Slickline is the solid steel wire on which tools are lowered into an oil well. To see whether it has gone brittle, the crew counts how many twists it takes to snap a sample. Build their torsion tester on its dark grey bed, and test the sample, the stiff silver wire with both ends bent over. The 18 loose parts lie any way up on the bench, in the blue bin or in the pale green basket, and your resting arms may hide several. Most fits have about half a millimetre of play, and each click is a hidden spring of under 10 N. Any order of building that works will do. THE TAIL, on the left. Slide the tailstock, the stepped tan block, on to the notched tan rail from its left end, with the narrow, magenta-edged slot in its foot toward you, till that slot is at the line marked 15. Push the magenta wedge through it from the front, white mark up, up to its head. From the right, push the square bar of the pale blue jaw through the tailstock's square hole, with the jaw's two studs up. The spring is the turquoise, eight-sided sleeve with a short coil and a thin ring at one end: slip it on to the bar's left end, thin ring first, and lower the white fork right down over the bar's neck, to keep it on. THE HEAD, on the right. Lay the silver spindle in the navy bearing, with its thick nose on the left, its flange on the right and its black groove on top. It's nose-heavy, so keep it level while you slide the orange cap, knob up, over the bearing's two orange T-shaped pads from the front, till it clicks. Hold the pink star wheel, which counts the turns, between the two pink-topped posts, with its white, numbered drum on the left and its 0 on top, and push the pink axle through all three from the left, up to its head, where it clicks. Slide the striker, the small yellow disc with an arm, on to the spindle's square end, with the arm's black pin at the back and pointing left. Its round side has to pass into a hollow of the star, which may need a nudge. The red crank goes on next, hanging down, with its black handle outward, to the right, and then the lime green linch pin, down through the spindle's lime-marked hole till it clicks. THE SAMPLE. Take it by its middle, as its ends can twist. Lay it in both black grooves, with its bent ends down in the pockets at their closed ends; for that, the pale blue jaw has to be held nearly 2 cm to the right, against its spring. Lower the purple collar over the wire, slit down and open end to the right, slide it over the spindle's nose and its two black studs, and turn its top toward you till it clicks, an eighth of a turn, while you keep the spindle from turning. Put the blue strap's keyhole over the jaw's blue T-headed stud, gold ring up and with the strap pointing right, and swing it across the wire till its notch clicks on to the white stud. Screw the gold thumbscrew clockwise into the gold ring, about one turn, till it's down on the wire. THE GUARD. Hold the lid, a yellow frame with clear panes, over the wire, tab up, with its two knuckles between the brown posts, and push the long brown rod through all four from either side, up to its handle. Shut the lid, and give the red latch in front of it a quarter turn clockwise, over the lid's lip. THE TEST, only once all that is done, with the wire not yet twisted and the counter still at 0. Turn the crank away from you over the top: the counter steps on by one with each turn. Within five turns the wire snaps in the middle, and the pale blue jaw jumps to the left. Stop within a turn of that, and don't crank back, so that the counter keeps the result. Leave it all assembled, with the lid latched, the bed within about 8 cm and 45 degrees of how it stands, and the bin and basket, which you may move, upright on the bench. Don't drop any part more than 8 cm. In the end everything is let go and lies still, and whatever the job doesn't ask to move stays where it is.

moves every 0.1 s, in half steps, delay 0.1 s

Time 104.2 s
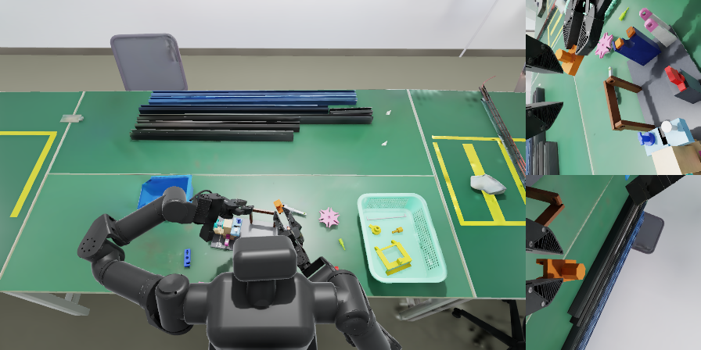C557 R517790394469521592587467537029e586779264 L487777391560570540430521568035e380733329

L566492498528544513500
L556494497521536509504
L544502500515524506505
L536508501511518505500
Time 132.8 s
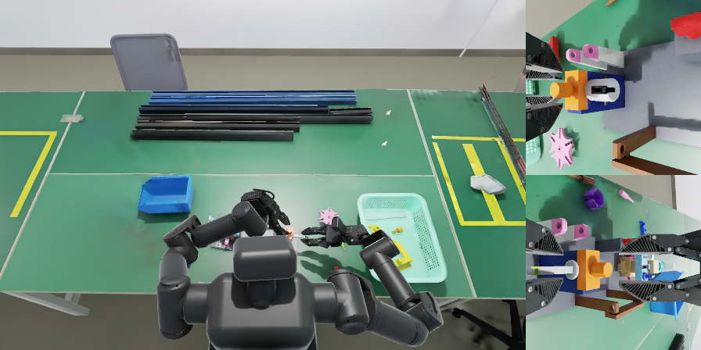C557 R541815375415550515517500598028e615759283 L522803378551585490518501598039e427766344

R585450501498502482500 L414470471504500512495
R584444511496502472500 L401508448504500518500
R579446518493506465500 L397532439507500519500
R568444526493506461500 L396548425503502520500
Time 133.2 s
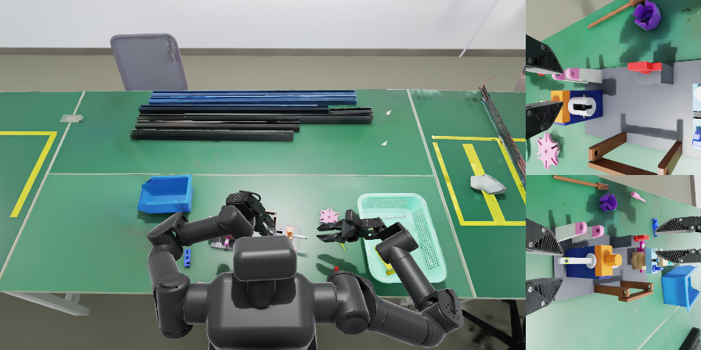C557 R557806377423562515520501598028e622746283 L505799371543590493517499599035e414761344

R560446529493504461500 L398552424503500520500
R554450527495504462500 L404550428503500520500e431478466
R552452526495504464500 L410548431503502520500e437474468
R543460521494502470500 L415542438502502518494
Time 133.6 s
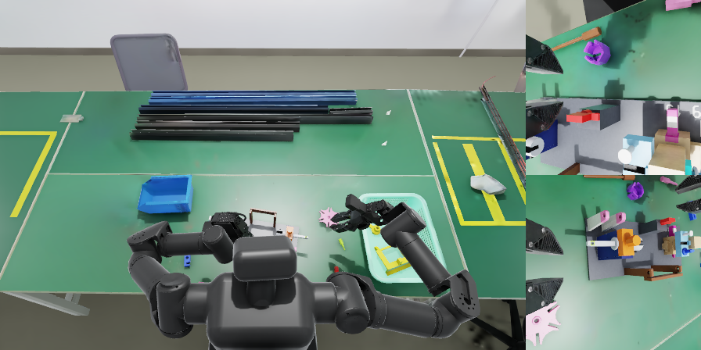C557 R570796382443581514525500597028e628732289 L485809358530595496517499599034e399758336

R537462521497502476500 L420540440502500518494
R529472519498502482500 L422540439500500516495
R522478515498502484500 L426538441500500516500
R513486510499502490500 L419542438502500516505
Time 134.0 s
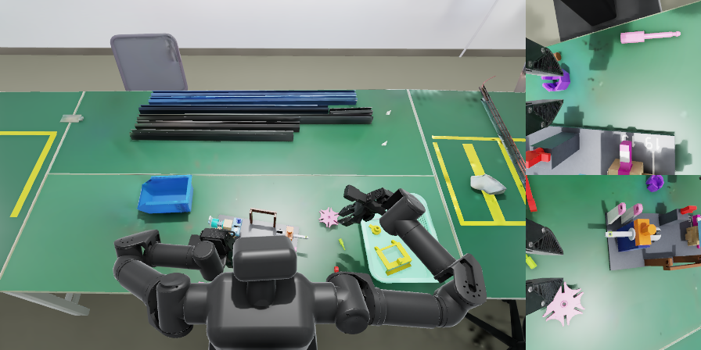C557 R577790385457590512526499596028e629722295 L469817347519598499517498599029e389754329

R507492505 L414546430500500518505
R502496502 L423542435498500516500
R502496502 L439538447498500514500
L452532460499500510500
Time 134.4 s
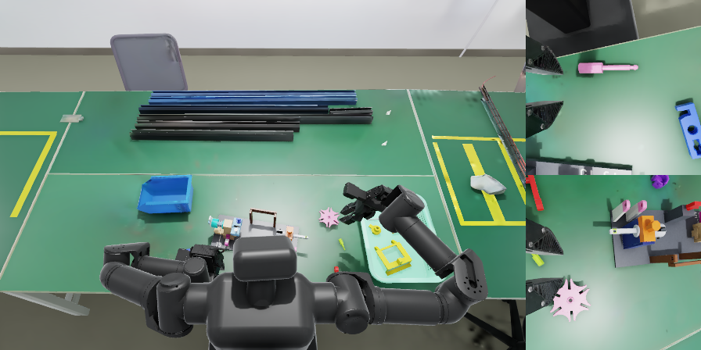C557 R578789386460591512527499596028e629720297 L454825336508600501517498599033e382750320

L461530467499500508500
L475530475
L482530484499500504500e493512465
L489518489e497512474
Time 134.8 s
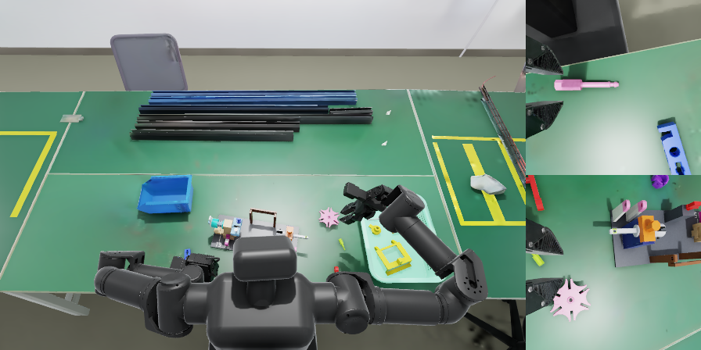C557 R578789386460591512527499596028e629720297 L447831332503600501517498598033e379749315

L495510489
L498502496
hold
hold
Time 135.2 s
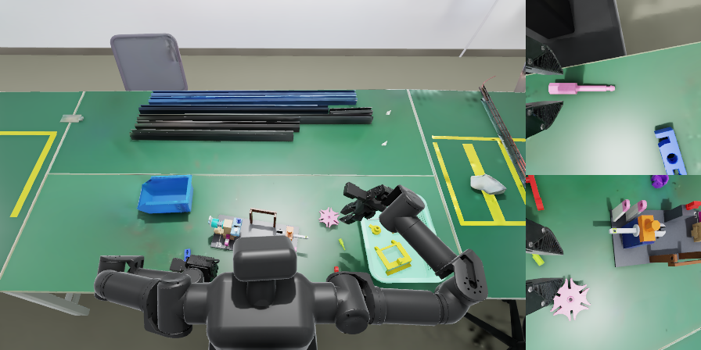C557 R578789386460591512527499596028e629720297 L446832330502600500517499599033e379751312

L498514500
L500528502
L500534500
L502530500
L500524498e503516475
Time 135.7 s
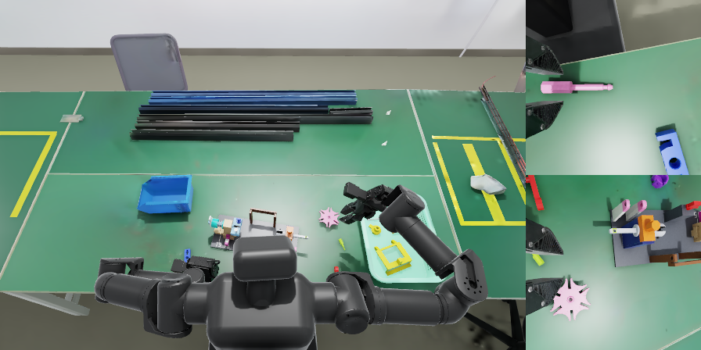C557 R578789386460591512527499596028e629720297 L446837331502600501517499599033e379753310

L500520498e501516474
L499514494
L501512496
L502514500
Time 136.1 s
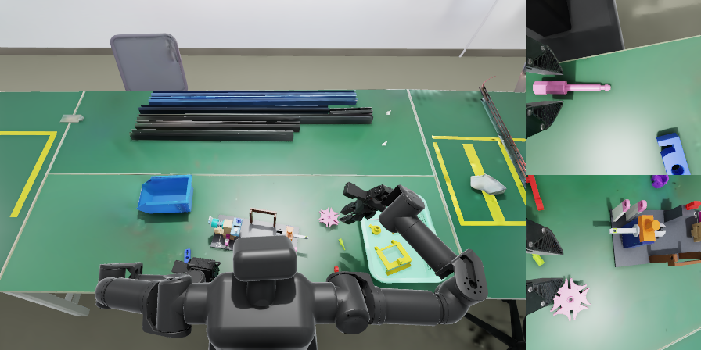C557 R578789386460591512527499596028e629720297 L446841331502600501517499599033e380755307

L502516498
L502510500
L502506498e502508484
L502504500e502508482
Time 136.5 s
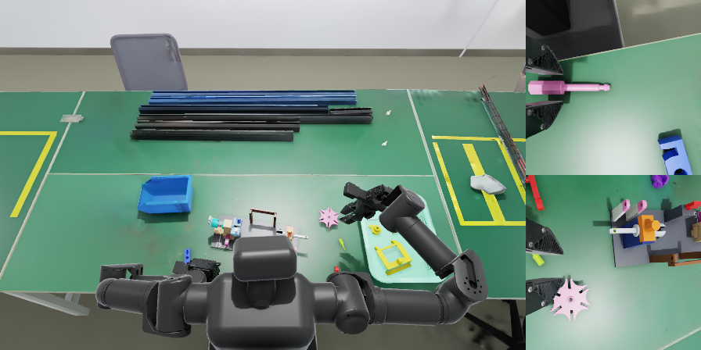C557 R578789386460591512527499596028e629720297 L446843331502600501517499599033e380756306

L501506496
L502504498500500500467
L500502498500500500467
L500502498500500500476
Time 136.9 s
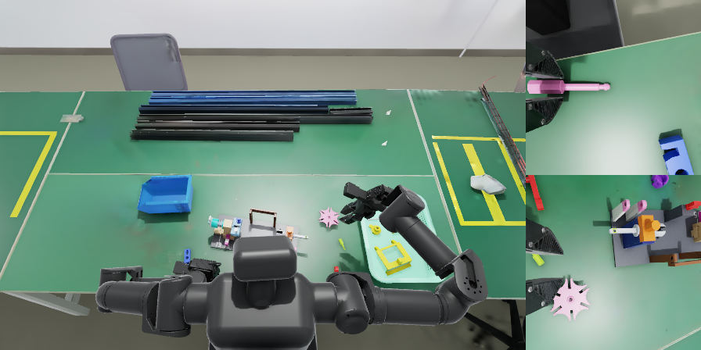C557 R578789386460591512527499596028e629720297 L446843331502600501517499599020e380757304

L500500498500500500485
L500500498500500500485
L500502498500500500485
L500502498
L500500498
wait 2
L500482498
L500462500
L482450518502512500490
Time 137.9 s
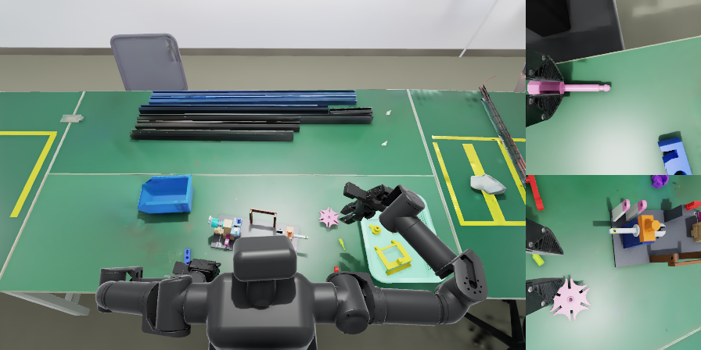C557 R578789386460591512527499596028e629720297 L446841330502600500517500599016e379755304

L462448533502524500490
L440464550502530500490
L433482559504534499490
L425492562506534503490
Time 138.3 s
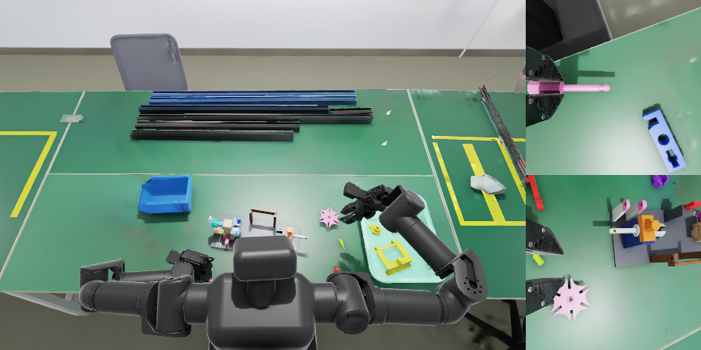C557 R578789386460591512527499596028e629720297 L439834335503600499535500594016e372741303

L427494558504534503490
L430494555502534504490
L429494558504534503490
L430496555504534501490
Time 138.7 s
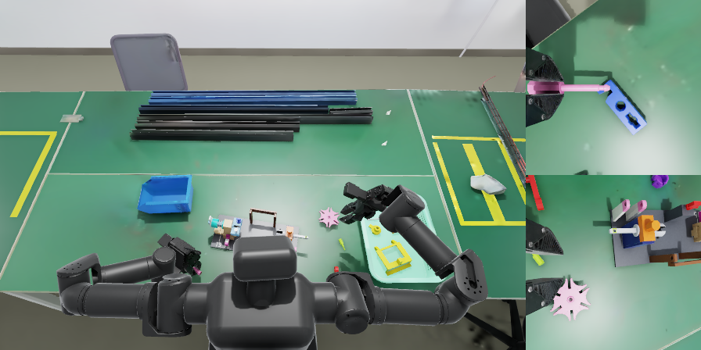C557 R578789386460591512527499596028e629720297 L426834345502600499558499581016e368727299

L426496554502532502490
L427496556502534504490
L427494558504536503490
L425494560504536501490
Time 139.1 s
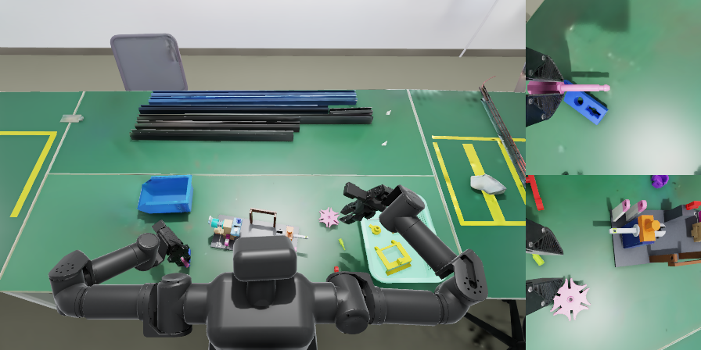C557 R578789386460591512527499596028e629720297 L413833354502600499578499563016e367723298

L423494562502538502490
L420496567502540504490
L418494569504542501490
L414494569504544501490
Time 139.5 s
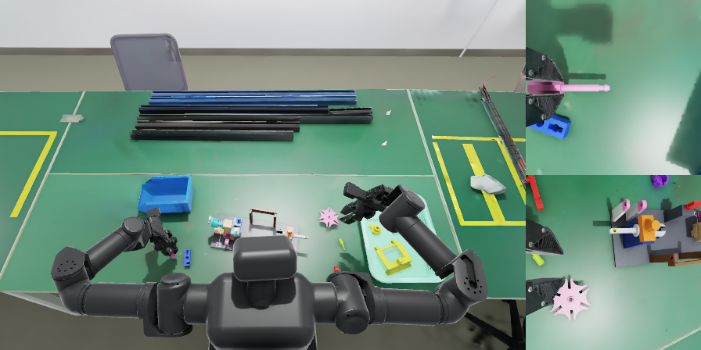C557 R578789386460591512527499596028e629720297 L398833364501600500593499537016e368726303

L412494572504544501490
L428506564502538502490
L442514554502530502490e519510554
L466524537502520500490e515504540
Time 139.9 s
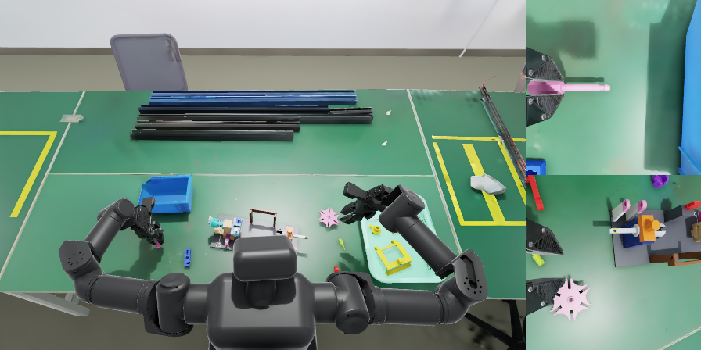C557 R578789386460591512527499596028e629720297 L382835376501600501600499507016e371731312

L475526523502512502490
L489530511
L497532506
L500520500
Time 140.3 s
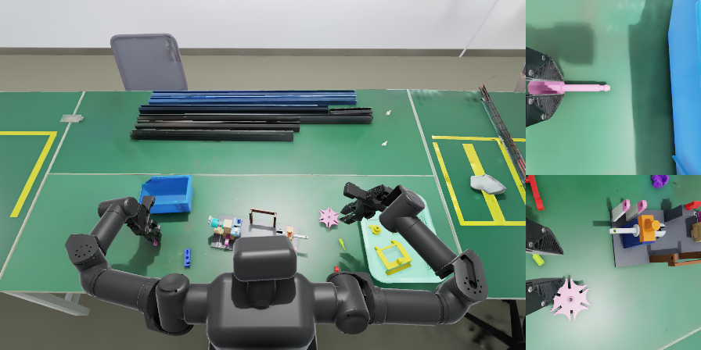C557 R578789386460591512527499596028e629720297 L378841380500600502600500499016e374733317

L502508498
L500500502
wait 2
L500502502
L500504502
L500506502
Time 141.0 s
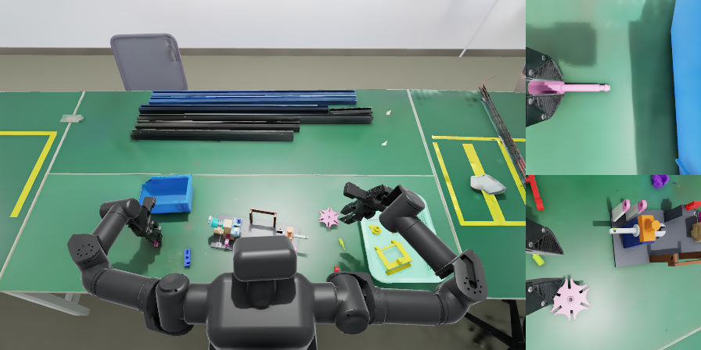C557 R578789386460591512527499596028e629720297 L378843380500600502600500499016e374734318

L500508500
L500504500
hold
hold
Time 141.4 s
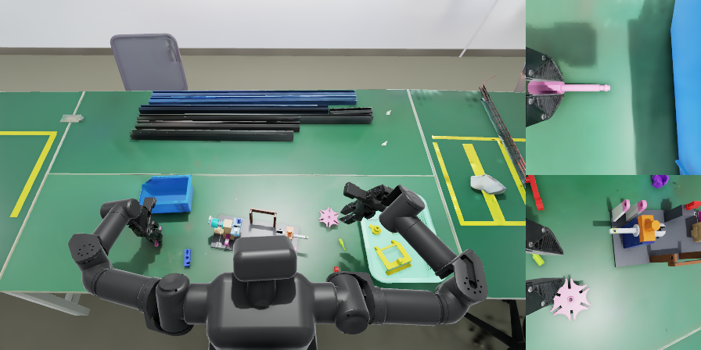C557 R578789386460591512527499596028e629720297 L378843380500600502600500499016e374734318

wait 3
L500500500500500500520
L500500500500500500520
L500500500500500500517
L500500500500500500507
hold
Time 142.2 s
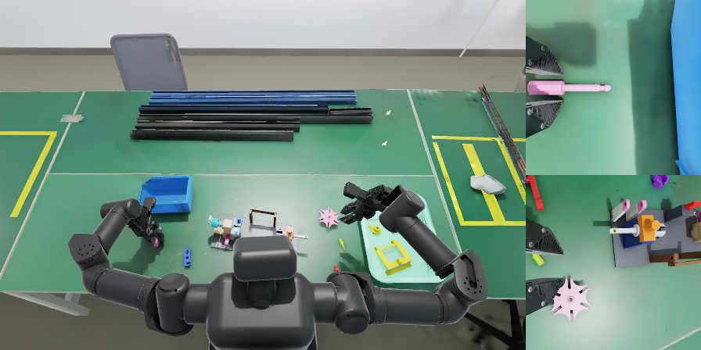C557 R578789386460591512527499596028e629720297 L378843380500600502600500499033e374734318

hold
hold
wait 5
R497516510497504494540 L500484500
R496532519495510491540 L500468500
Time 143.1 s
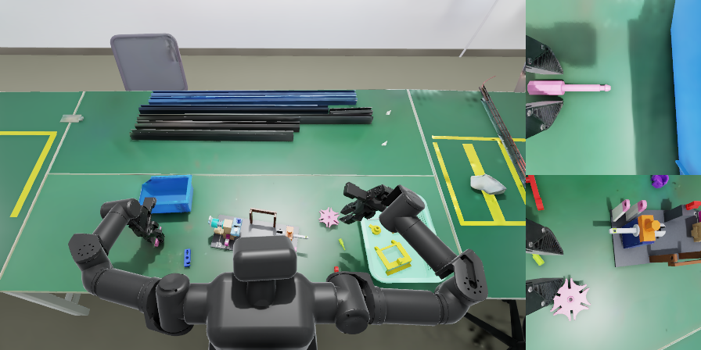C557 R578789387460591513528499596033e629718298 L378843380500600502600500499034e374734318

R503542520492512485540 L499458504
R502548516490512485540 L499460504
R501560520488514483530 L500466502
R498568529488518481519 L500470502
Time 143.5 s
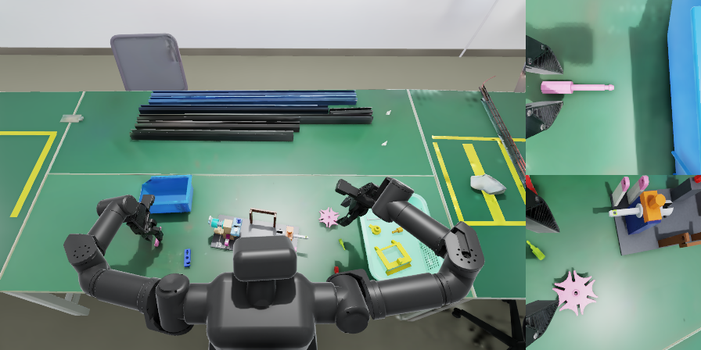C557 R578796392469594513537500593084e625703311 L378836379500600501600500499034e373731317

R495592541483524474508 L498482502
R492612549480530468500 L499492504
R489604542482526472500
R490590532485522478500
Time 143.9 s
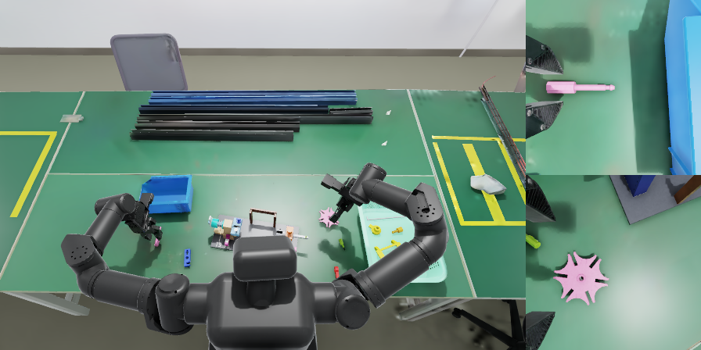C557 R577813402488599507555501584097e610697336 L378834380500600502600500499034e372730316

R495570523488516483500
R494558517493510489500
R497548508495506493500
R498542502495504495500
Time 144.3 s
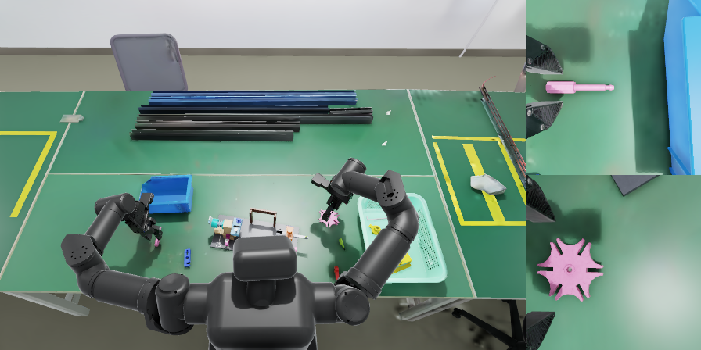C557 R576825407499600502564499577097e597704350 L378833380500600502600500499034e372730316

R498526500
R500512498
R498504498
R498502496
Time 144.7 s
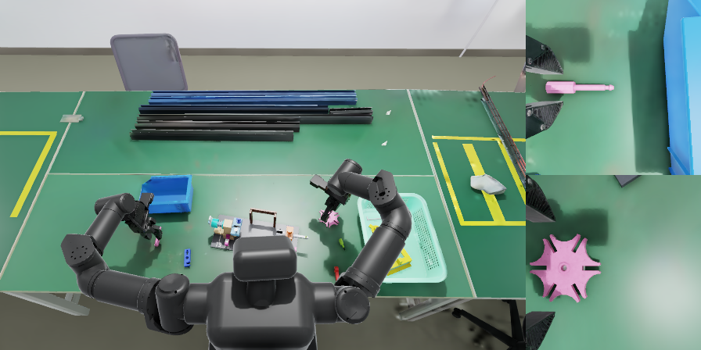C557 R576829408501600500565499576097e594707353 L378833380500600502600500499034e372730316

R498502496
R498502496
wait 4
R500518500
R500532502
R500526500
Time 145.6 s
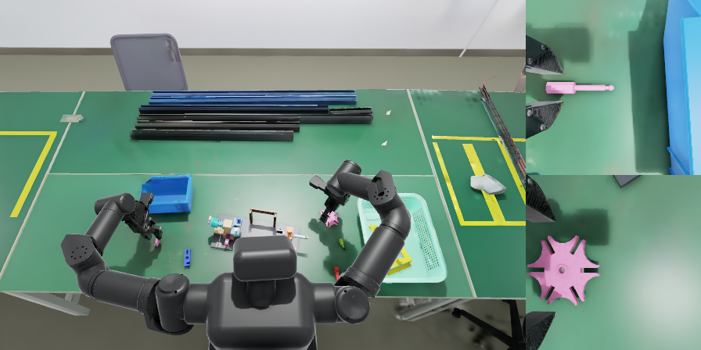C557 R576831407501600500565500576097e594708353 L378833380500600502600500499034e372730316

R500522502
R501522504
R502522502
R502518502
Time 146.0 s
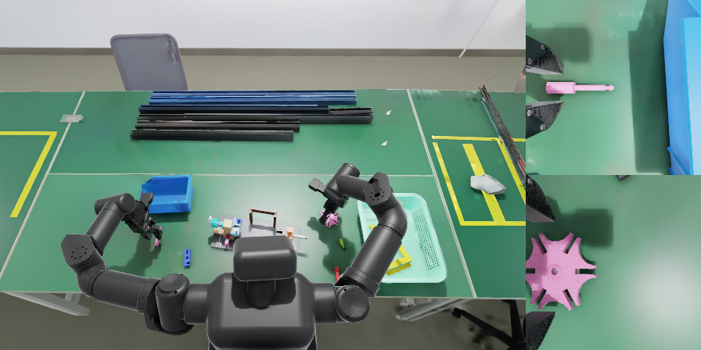C557 R575836407501600500565500576097e592712354 L378833380500600502600500499034e372730316

R501514504
R500514502
R501514504
R500516502
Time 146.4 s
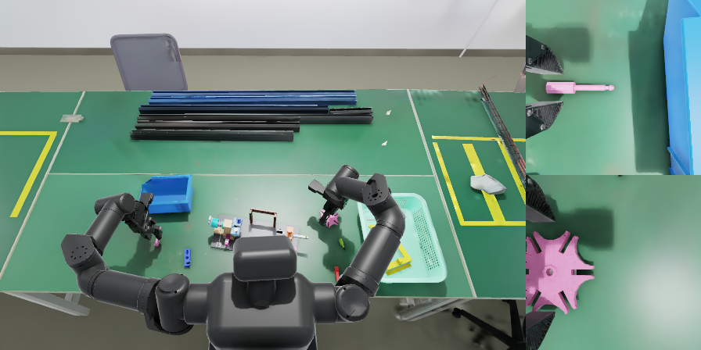C557 R575839407501600500565500576097e592714354 L378833380500600502600500499034e372730316

R500508502
hold
R501500504
R501500504502500502460
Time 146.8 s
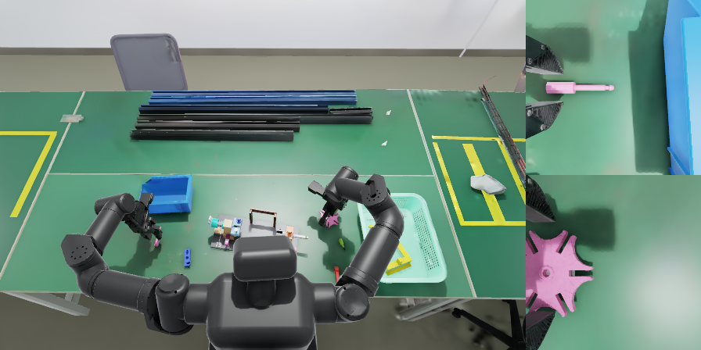C557 R575841407501600499565500576097e591715355 L378833380500600502600500499034e372730316

R501500504502500502460
R502500502500500500460
R502494500500500500460
R502494502500500500460
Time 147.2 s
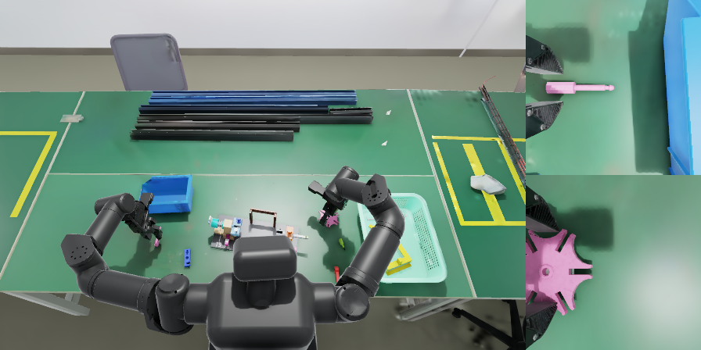C557 R575841407500600500565500576080e592715354 L378833380500600502600500499034e372730316

R502496502500500500460
R502496502
R502498502
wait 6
R500478500 L518490500502498498487
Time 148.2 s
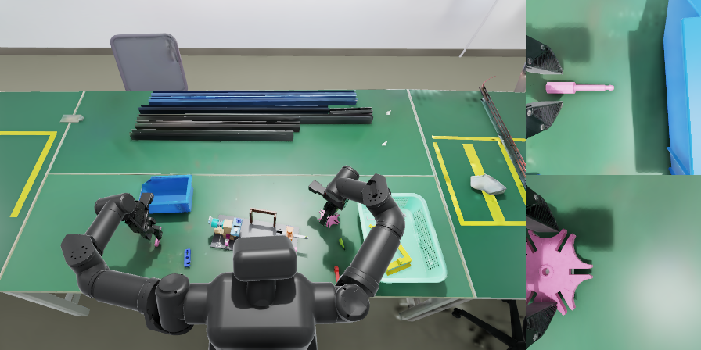C557 R576840407500600500565500576080e592714354 L378833380500600502600500499034e372730316

R498458500 L536480501504498498487
R474438501497502508490 L561468502507496495490
R447430499494504517490 L579462502507494493500
R409428500490506530490 L599450501509492491500
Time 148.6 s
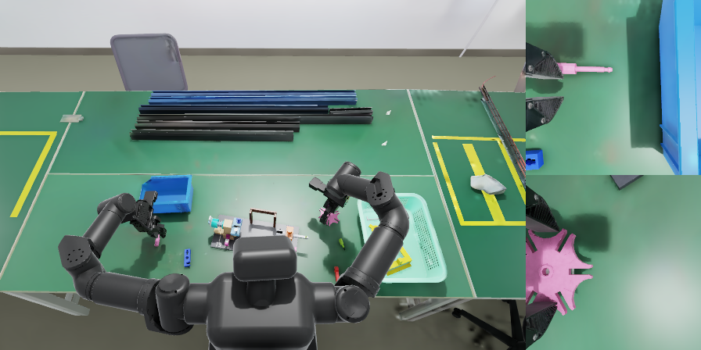C557 R573832406497600498565504576080e593709353 L387828380503600506600497502022e371728313

R382430495487508540490 L617440503513492490500
R372432494486510544490 L625434500513492490500
R370434494486510544490 L629434500513492488500
R372436494486510544490 L627436502513492488500
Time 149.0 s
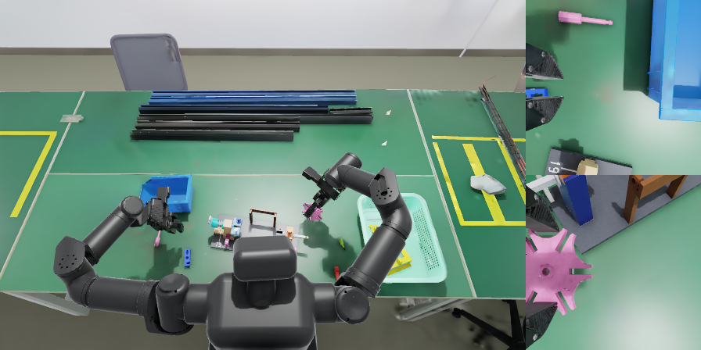C557 R549818404469594488565530570080e593706353 L410815382509599515599490509022e369725309

R370438491486508544490 L627434502513494488500
R376444490485508542490 L625436502513494490500
R378446489485508542490 L624436504513494490500
R382448489485508540490 L621438501511494489500e511496535
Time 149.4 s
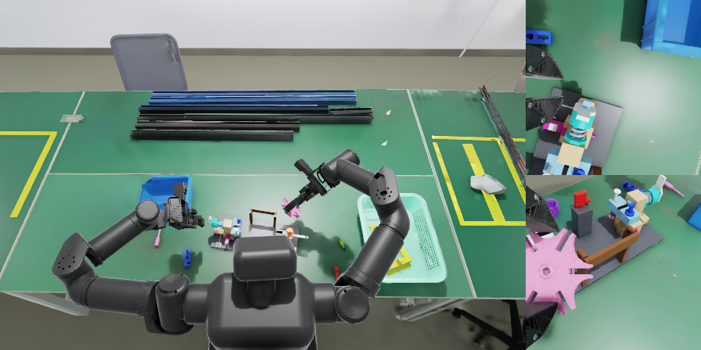C557 R524805402441579482556556561080e592707354 L435802383514596524597482515022e369725309

R384448489485508538490 L617438503511494489500e514496545
R384448489485508540490 L613438504513494490500
R384448489485508540490 L619438503513494490500
R404460490486506534490 L607446500509494491500
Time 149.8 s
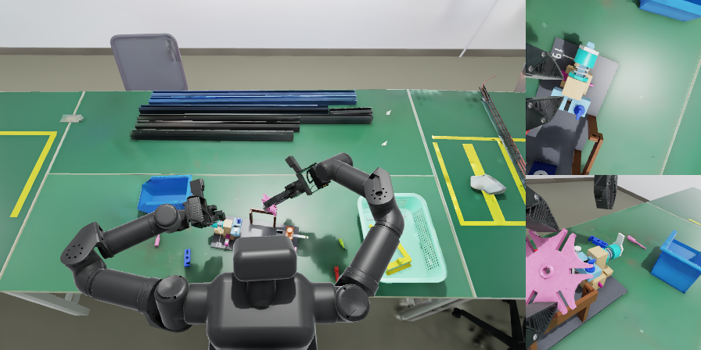C557 R500794400420557479541576551080e589712356 L458790384519593533595474519022e373726318

R420466490489504528490 L595450502509496491500
R443476493492504519490 L577460502509496493500e536498560
R455480494494502515490 L571468501507498493500e536492558
R465486496495502511490 L557478505506498497500
